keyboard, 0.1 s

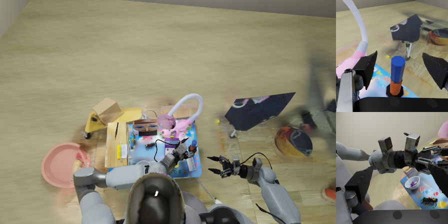R 195 999 233, -97 -11 21, 11 56 82, 82. L 129 1095 377, 67 34 66, 71 -1 -71, 69. Camera 1288, -1 88 47, 100 1 0

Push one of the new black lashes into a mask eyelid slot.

L> f3 w1 z12
